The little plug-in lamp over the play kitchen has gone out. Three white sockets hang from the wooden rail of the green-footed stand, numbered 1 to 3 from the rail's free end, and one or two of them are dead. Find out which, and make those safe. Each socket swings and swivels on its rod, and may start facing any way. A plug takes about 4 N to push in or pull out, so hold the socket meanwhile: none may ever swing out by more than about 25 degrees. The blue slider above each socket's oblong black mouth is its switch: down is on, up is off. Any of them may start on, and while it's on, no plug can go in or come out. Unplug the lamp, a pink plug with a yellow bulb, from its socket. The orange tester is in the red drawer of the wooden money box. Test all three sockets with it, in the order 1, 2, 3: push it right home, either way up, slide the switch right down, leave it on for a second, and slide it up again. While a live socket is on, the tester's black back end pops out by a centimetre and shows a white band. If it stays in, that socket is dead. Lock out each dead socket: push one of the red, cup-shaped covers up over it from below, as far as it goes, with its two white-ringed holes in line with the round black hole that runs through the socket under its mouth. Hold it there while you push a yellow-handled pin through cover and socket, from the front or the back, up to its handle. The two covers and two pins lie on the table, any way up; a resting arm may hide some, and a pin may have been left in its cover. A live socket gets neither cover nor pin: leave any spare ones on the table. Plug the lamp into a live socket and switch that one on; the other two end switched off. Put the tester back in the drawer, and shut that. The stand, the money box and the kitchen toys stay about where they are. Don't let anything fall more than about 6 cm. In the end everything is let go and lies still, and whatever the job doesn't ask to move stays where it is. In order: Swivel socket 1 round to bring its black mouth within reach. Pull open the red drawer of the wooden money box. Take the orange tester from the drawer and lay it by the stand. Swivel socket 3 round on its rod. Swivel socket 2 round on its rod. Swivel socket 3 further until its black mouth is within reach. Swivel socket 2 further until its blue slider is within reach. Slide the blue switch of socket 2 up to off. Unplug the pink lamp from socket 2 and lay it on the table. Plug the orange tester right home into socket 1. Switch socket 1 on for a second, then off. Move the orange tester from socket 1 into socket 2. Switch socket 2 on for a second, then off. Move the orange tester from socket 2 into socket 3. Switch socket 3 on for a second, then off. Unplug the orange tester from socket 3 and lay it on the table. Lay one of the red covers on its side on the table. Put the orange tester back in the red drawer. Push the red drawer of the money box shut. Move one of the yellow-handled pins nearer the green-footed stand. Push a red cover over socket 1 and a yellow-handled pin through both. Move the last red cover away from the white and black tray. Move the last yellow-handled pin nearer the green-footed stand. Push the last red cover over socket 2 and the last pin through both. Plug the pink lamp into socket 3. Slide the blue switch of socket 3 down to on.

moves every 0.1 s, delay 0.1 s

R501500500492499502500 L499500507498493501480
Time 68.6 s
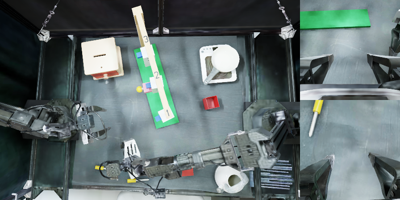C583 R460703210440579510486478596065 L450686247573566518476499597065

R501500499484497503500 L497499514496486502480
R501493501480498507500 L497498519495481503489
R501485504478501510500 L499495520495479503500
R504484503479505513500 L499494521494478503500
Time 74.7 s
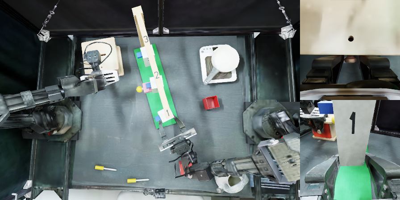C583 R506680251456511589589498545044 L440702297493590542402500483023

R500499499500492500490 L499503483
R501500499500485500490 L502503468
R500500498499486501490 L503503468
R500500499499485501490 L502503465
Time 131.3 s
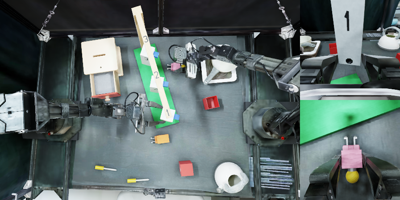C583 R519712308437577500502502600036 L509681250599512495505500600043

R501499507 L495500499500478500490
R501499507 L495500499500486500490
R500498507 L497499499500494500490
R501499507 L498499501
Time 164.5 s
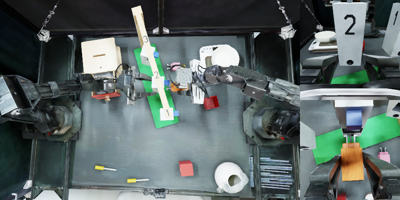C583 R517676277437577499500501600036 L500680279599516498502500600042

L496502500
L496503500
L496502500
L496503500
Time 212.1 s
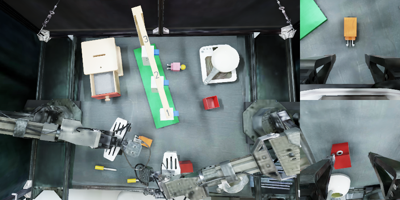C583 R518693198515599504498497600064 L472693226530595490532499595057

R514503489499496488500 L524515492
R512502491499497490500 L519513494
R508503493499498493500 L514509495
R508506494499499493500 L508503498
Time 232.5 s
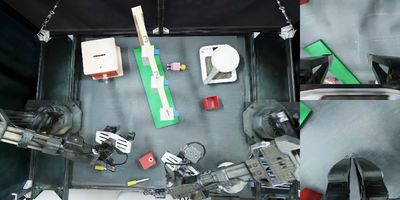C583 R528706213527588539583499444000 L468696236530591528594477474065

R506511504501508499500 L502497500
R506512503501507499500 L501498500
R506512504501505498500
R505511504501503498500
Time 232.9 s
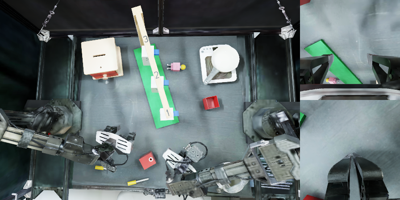C583 R529709213530589536577500436000 L468695236531591528594477474065

R505511503
R505512503
R504511503
R504508503
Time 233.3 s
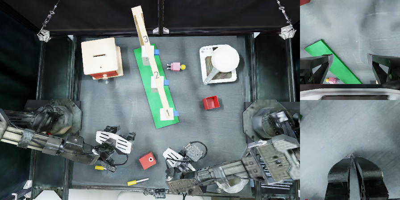C583 R529711213530589535576500436000 L468695236531591528594477474065

R504505503
R504504503
R504504503
R504503503
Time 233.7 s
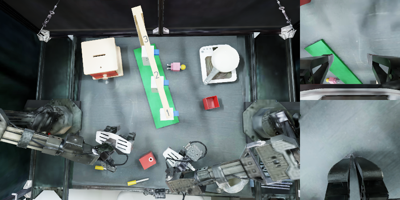C583 R529712213531588536576500435000 L468695236531591528594476474065

R503501502
R502500501
hold
hold
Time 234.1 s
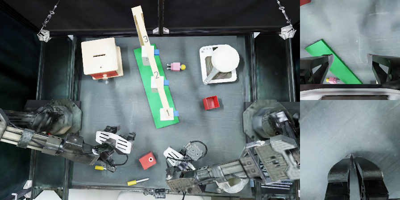C583 R530713214532588536576499435000 L468695236531591528594476474065

hold
R501492502501494500536 L501500487500507503477
R502485504502487500536 L501501473499514506477
R504483505503481501526 L502502462499518508488
R505484504503478502507 L501504457499519509500
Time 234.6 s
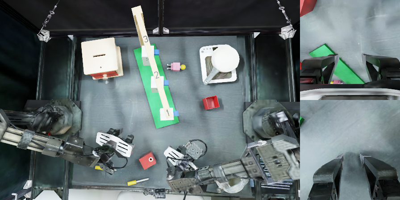C583 R531710217529586542583499444035 L469694229530593524591481462043

R506488504503477502500 L501504457498520509500
R506490504503477502500 L500504458498520509500
R506491505503477502500 L500503458498519508500
R506492505503477502500 L500503458499519509500
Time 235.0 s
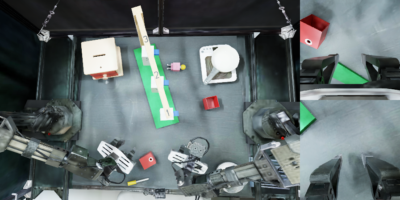C583 R533708219518585550593501464035 L470695217525595516582488443043

R506491506503476502500 L500503457499520509500
R506492505503476502500 L499503457499520509500
R506493505504476502500 L500502457498520509500
R506493505504476502500 L499502457498519509500
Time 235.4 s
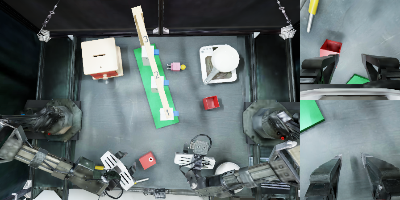C583 R536706222503583556599503490035 L471695203518598509566495425043

R506493505503476502500 L499502458498519509500
R506494506503476502500 L499502457498520509500
R506494506504476502500 L499503457498520509500
R506495505504476501500 L498503457498520509500
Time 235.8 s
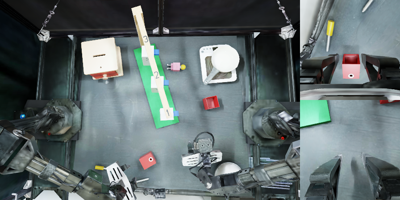C583 R539704225484580558598505520035 L472696188508600503544499410043

R506495504504476501500 L498509460499518508500
R506496504504478501500 L498513466499515506500
R504497502503483501500 L497512475499511505500
R504498502503482500500 L496506486499506503500
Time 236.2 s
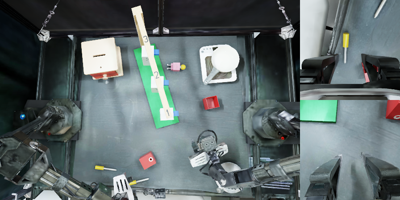C583 R541703227471578556591504541035 L473699178501600502528501404043

R505497504503479500500 L496501493
R507496505504477501500 L496500495
R507497504504476501500 L496500496
R507497503504477501500 L496500496
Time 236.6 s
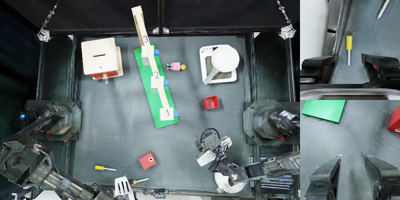C583 R543702230459576551580503560035 L473700176500600501525501403043

R506498502504480500500 L496501496
R505499502503483500500 L497501497
R504499502503484500500 L498500498
R505499502503484500500
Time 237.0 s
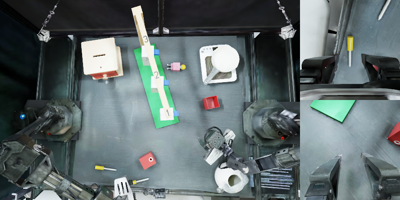C583 R545701231447574542563501578035 L472700175499600501524501403043

R505500502504484500500
R503501502503488500500
R501501501502493499500
R500501500501497499500
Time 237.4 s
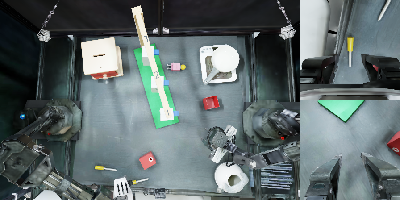C583 R547700232441572536553500585035 L472700175499600501524501403043

R500502499
R500502499
R500502499
R500502499
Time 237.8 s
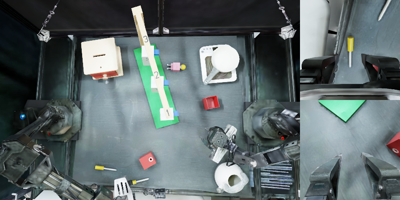C583 R547700232441572536552500586035 L472700175499600501524501403043

R500502500
hold
hold
hold
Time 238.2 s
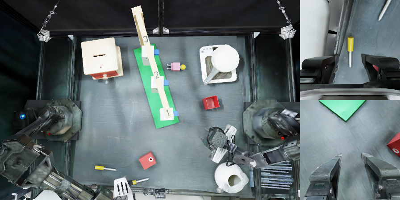C583 R547700232441573536551499586035 L472700175499600501524501403043

L496514501
L491527500
L490535502
L493534502
L496528504
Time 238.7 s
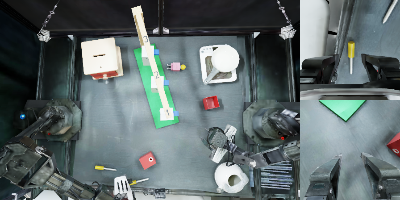C583 R547700232441573536551499586035 L470708174500600500523500403043

L497522504
L497513504
L497508504
L497504504
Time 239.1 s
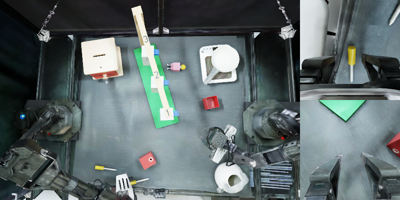C583 R547700232441573536551499586035 L470713174500600500523500403043

L497504504
L497503504501499500460
L497504504501499500460
L497503503501499501472
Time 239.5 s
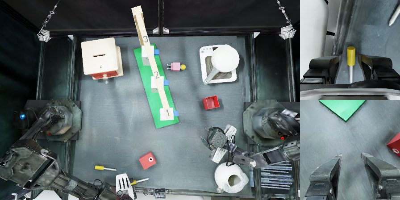C583 R547700232441573536551499586035 L470714175500600501523501403021

L498501501500499500487
L498500501500500500487
L498501501500500500487
L499492501
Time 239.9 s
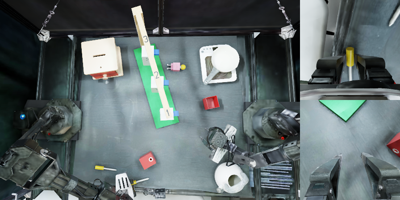C583 R547700232441573536551499586035 L470714175500600500524500403014

L499482501
L500475500
L502468497
L505474496
